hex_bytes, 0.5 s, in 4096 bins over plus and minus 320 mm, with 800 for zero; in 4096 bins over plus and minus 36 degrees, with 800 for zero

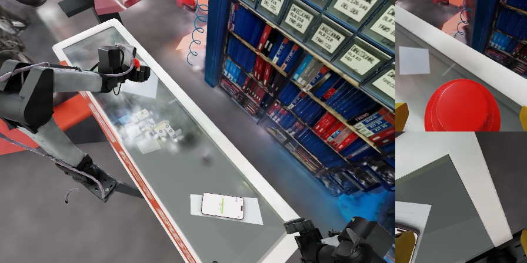R 275 601 -92, -1 100 0, 27 0 -96, 94. L -270 644 584, 22 58 78, 96 0 -26, 93. Camera 724, 0 92 40, 100 0 0

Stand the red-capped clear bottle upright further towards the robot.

80080080080080080001178880381080877C7EA004
